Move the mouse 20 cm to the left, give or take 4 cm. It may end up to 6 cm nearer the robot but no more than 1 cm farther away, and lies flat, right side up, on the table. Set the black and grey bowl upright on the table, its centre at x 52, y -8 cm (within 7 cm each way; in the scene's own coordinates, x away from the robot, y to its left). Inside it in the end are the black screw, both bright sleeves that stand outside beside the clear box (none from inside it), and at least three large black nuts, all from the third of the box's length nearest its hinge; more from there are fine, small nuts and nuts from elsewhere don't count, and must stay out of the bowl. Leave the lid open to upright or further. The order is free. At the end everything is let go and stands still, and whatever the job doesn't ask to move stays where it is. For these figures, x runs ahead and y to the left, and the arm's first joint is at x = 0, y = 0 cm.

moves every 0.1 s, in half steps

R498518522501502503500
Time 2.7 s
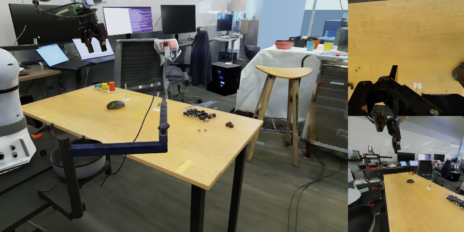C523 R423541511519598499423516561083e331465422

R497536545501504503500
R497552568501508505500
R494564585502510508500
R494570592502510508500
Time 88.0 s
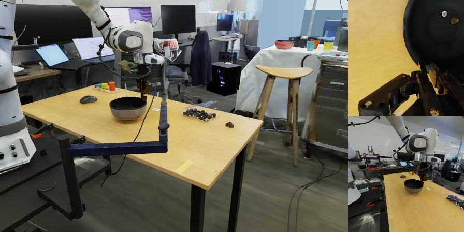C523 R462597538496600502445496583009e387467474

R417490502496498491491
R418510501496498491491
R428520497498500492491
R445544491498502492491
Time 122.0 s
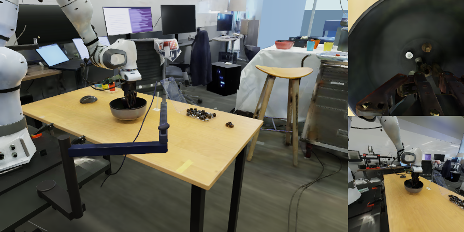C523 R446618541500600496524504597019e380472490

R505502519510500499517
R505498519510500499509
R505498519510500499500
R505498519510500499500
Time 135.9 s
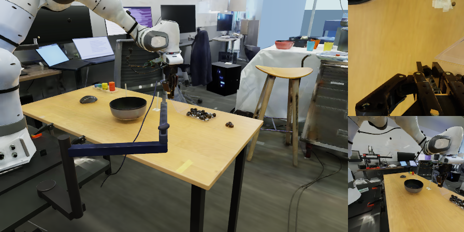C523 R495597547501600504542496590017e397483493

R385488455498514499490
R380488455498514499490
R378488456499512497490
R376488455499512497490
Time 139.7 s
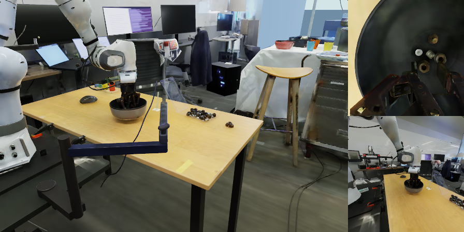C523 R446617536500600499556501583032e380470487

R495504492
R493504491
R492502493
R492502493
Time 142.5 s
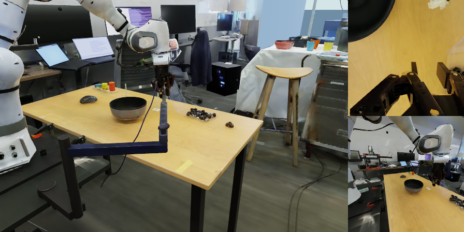C523 R490596543507599508569489571032e391477490

R576502533501508503500
R578502541502510501500
R579500547502510501500
R583500556503512499500
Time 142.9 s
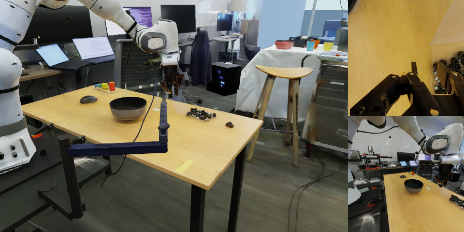C523 R501596547508599510572487569032e397483493

R583500563503516499500
R573500562502516501500
R569506568503518499500
R569512576503520499500
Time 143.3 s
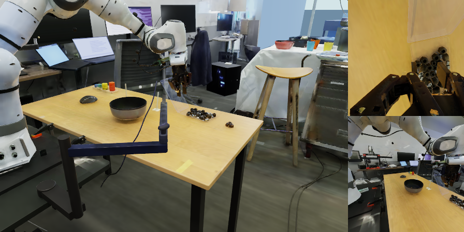C523 R511596554511599512575484564032e403492497

R559512570503520499500
R551536563502514501500
R543550553499510502500
R534550541499508502500
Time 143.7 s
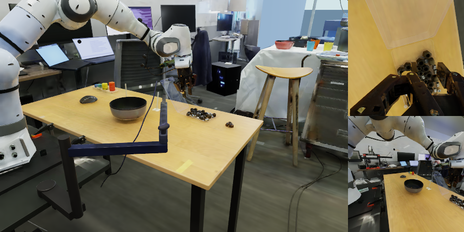C523 R518601561512598514578482560032e408501500

R526550531496506502500
R517544526
R510536522
R506528522
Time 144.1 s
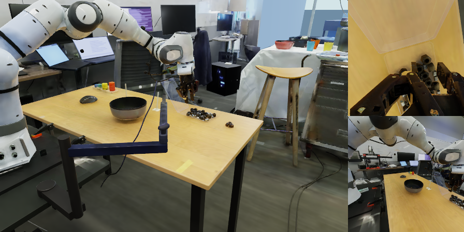C523 R521609563512598513579482559032e411509501

R503514518
R503510518
R503508515
R501510514
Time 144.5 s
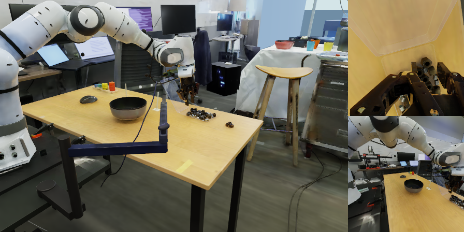C523 R521612564512598513579482559032e412512502

R501512514
R500514516
R500510516
R501504514
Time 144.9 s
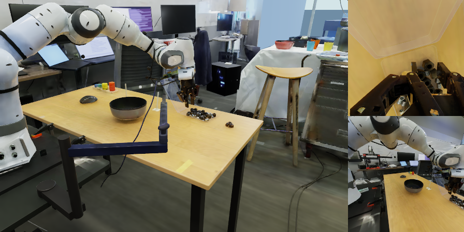C523 R521615564512598513579483559032e413514502

R501498514
R501494514
R499494513
R499494513
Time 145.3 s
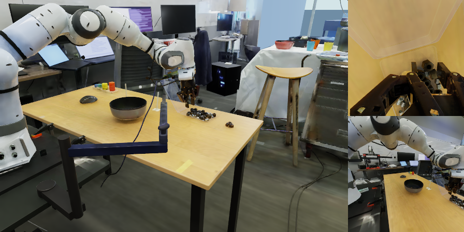C523 R522615564512598513579483559032e413515502

R497494512
R497494512
R497494512
R497494512
R497494512
R498496511
R499498506
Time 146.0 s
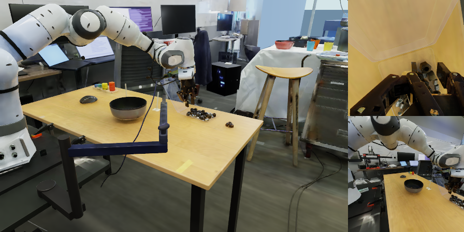C523 R522615566512598513580483558032e413515502

R499500502
hold
hold
hold
R498498496
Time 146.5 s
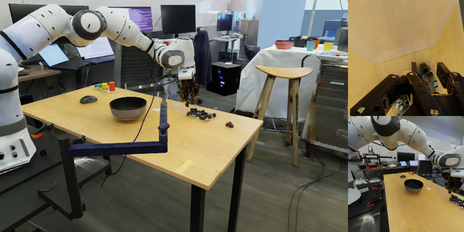C523 R521615566512598513580483558032e413516502

R499498497
R500498496
R500498496
R500500496
R500500496
R500500496
R500500496
R500500496
R505510496
R506520497499500497500
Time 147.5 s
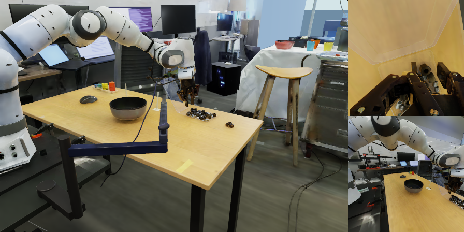C523 R521615566511599513580483558032e413516502

R508526498
R510528499
R513520501
R515516502
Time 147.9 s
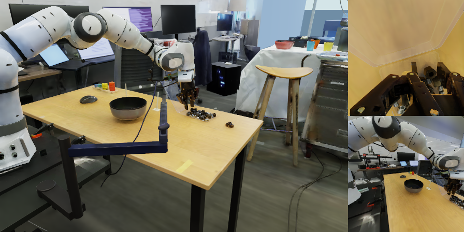C523 R521619566510599512580485558032e414518503

R516514505
R518512501
R519512495
R518512492
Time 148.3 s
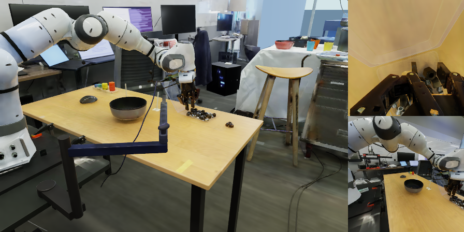C523 R522620566511599512580484558032e414520502

R517512491
R513510494502500497468
R511510497502500497468
R507510500502498497471
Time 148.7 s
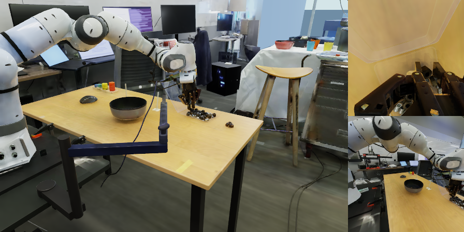C523 R523619565512599512580483557019e415520502

R504514498501498498480
R503514499501498498483
R503514499501498498483
R503514499501498498483
R503514499
R503514499
R503514499
R503514499
R503514499
R503514499
R503514499
R504514498
R504514498
R503514499
R503514499
R504514498
R501508498
R501500498
R498484496
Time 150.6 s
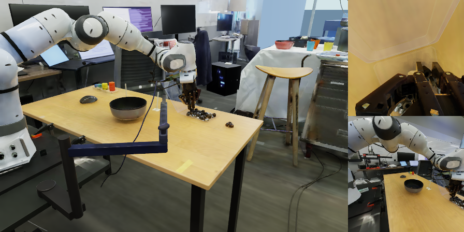C523 R523619565512599512580483557017e415520502

R496468495
R490430489
R485396482501498498486
R466376466500498500492
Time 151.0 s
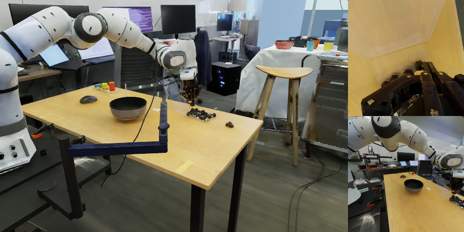C523 R525613565514598514580481557001e414516501

R446366450496496502500
R417392432492484505500
R395420422490472508500
R397450427490472508500
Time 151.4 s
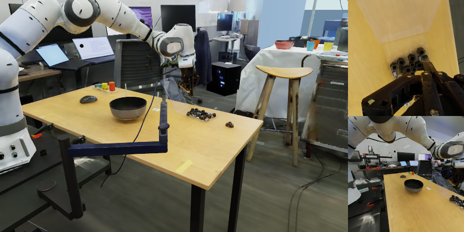C523 R520599560513598513576482562000e409503499

R390470426490472508500
R387482428490470506500
R398486437492474505500
R391484445494474503500
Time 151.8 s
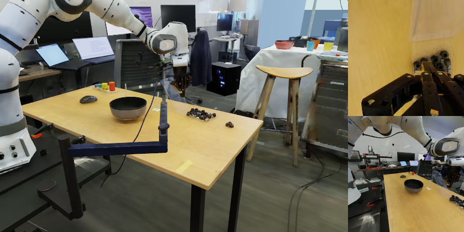C523 R510599552508599510569488571000e403492496

R384482448495474501500
R387480452495474501500
R378480456495474501500
R374478458496474502500
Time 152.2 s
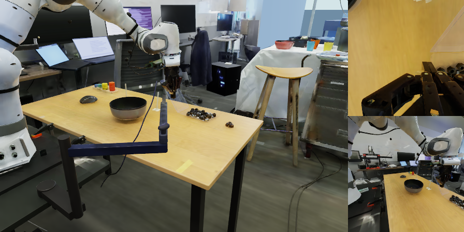C523 R497599548505600507561491578000e397484494

R370478460496474502500
R397480467497480501500
R396480468498482499500
R393482472498480499500
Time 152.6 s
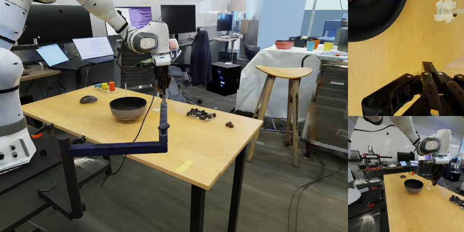C523 R485598546504600505555494583000e391477490

R383484470497478501500
R401482474498482499500
R400482473500482500500
R395482473500482500500
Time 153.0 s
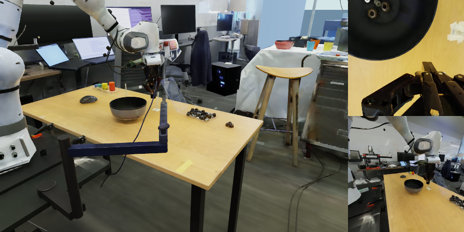C523 R473598545503600503548496587000e386472487

R385484471497480501500
R404484474500482500500
R400484476500482500500
R396484476500482500500
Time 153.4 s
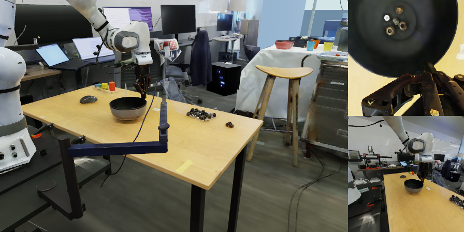C523 R462598544501600502541498591000e381468483

R385486474497480501500
R404486478500484500500
R401498479500486500500
R401512479500486500500
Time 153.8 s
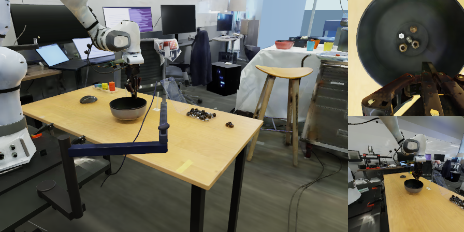C523 R450598543500600499533500594000e377465480

R404518478500486500500
R421540481500490500500
R442552484
R463552485
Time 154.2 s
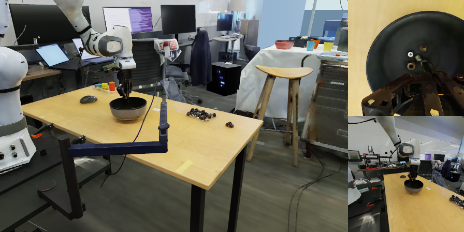C523 R441604541500600498528502596000e375465479

R475554487
R481550493
R483546497
R485538498
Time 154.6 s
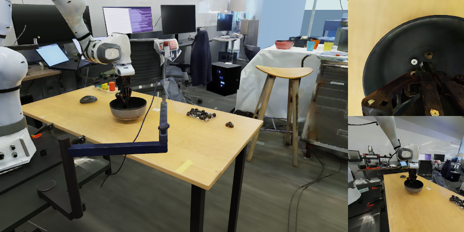C523 R440612541501600497529502596000e376467483

R488532497
R489524496
R490520497
R490518497506498501500
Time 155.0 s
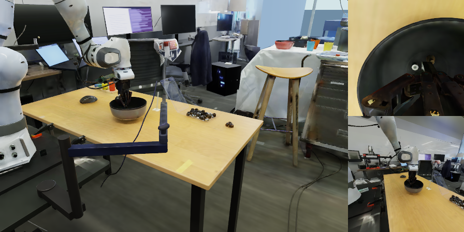C523 R440616541501600497530502596000e378468486

R490518497506498501500
R491516495
R491510495503498502532
R491504495503498502532
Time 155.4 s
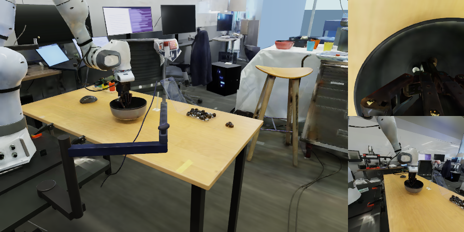C523 R440618540501600498530502595007e378469487

R490500497504498500529
R490500497504496500521
R490500497504496500513
R490500497
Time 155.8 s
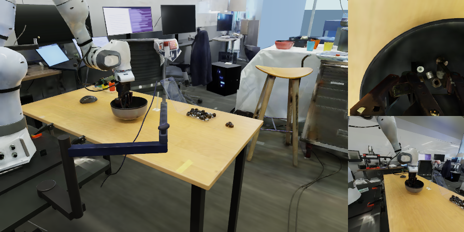C523 R440618541501600498530502595032e378469488

R490500497
R490500497
R490500494
R490500494
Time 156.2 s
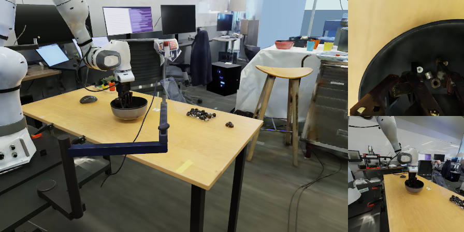C523 R440618541501600498529501596032e378469488

R491500492
R491500492
R490500494
R490500494
R490498494
R492498493
R492498493
R492498493
R491498495
R490498494
R491498495
R491498495
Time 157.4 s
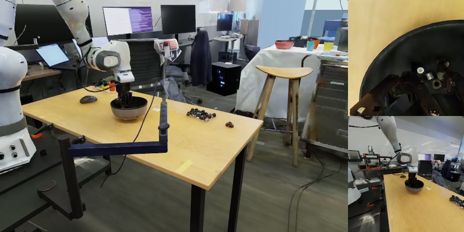C523 R439618541501600499529501596032e378469488

R491498495
R491498495
R493496496
R493496496
R493496496
R493496496
R493496496
R493496496
R493496496
R495494497
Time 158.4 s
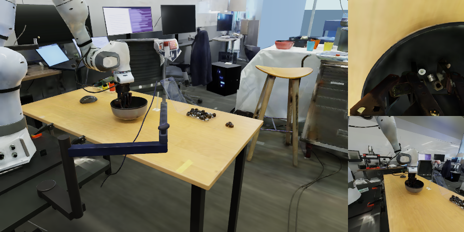C523 R439619540501600499528501596032e378469488

R497492498
R497492501
R497492501
R497494501
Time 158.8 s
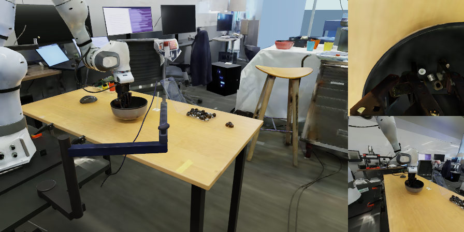C523 R439618540501600500528500596032e378469487

R497496498
R497496498
R498496499
R498496499
R497496501
R497496501
R497472501
R498446499
R498406499
R495376492
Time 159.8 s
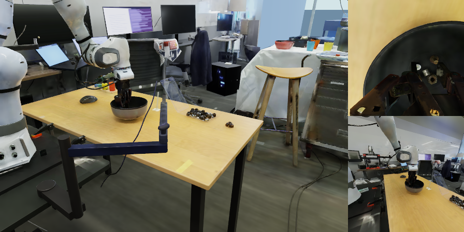C523 R439612541501600501528498596032e377467483

R494364490496502502526
R492366490495504501526
R490376489496504500540
R493384491494504499540
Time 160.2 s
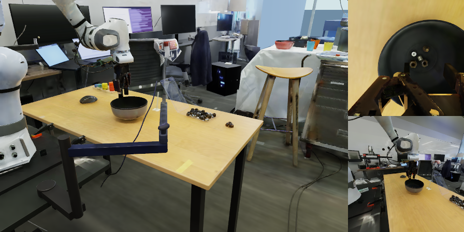C523 R439594541500600503527497596055e371461470

R496420491494504499532
R501454491492504498524
R502482492491504499515
R502498492489504498507
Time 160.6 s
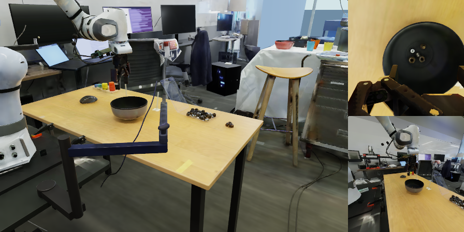C523 R438586541499600504527496596083e369459464

R504502493489504498500
R506502494489504498500
R506502494490504497500
R508502495490504497500
R508502495490504497500
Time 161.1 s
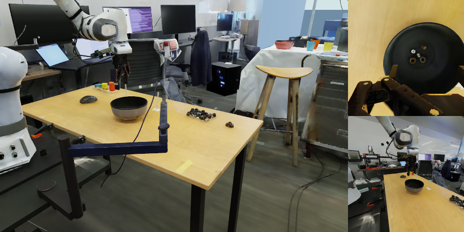C523 R438586541499600503527497596083e369459464

R508502495492506498500
R508502495492506498500
R508502495492506498500
R508502495492504498500
R508502495492504498500
R505502496492504498500
R505500496492504498500
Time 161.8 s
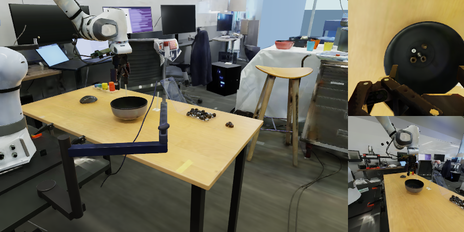C523 R438586541500600503527497596083e369459464

R505500496492504498500
R505500496494502499500
R506500497494502499500
R506500497494502499500
R505500499494502499500
R504500498494502499500
R504500498494502499500
R505500499494502499500
R505500499494502499500
R526506504494506499500
R548512510497512498500
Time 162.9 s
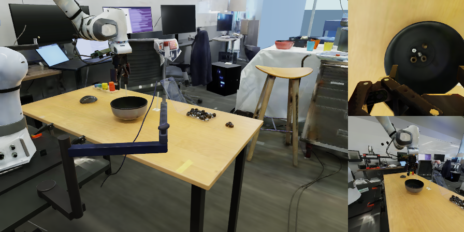C523 R438586540500600503528497596083e369459465

R575520519497516498492
R595530528499520497492
R592532533499520497493
R600538536500520496495
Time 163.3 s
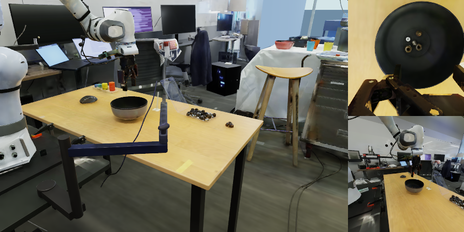C523 R448587542501600503536496593074e372461470

R603540538502520497494
R597536536502518497495
R601536537502518497494
R603536538502518497495
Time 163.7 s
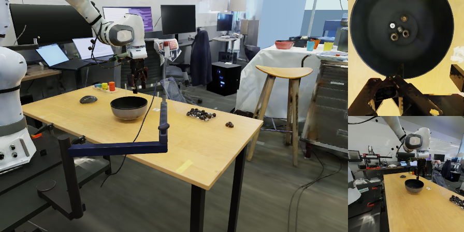C523 R460591546503600505545494589065e378465479

R595532535504516498500
R600534536504516498495
R603536538504516498495
R596534538504514498500
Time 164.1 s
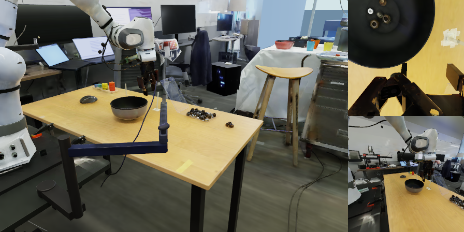C523 R472594549505600507552491585058e383470486

R598538539504514498495
R598540542504516498494
R589538541504514498500
R594538542504516498495
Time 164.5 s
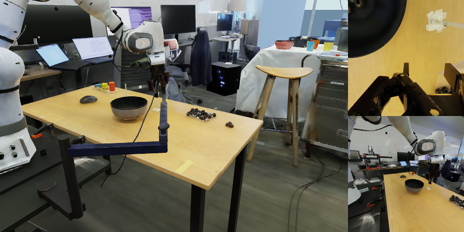C523 R484598552508599509558488581052e389477492

R596540543504518498495
R588536540503518499500
R589538541504518500500
R591540542504520500500
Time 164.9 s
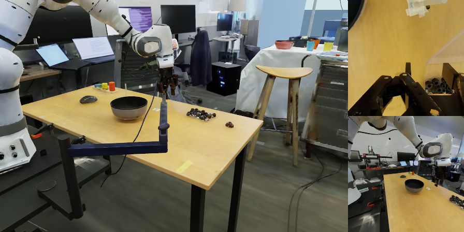C523 R496601556511599510563485576048e396485496

R571534537503516502500
R571534537503516502492
R573534538503516502492
R574534539505518503491
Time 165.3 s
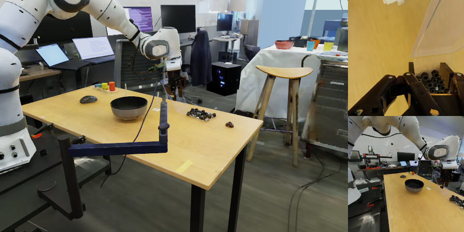C523 R506604559513599511568483571039e401493499

R577534539505518503500
R572536536505518503495
R567536535503516502500
R547532530503512502500
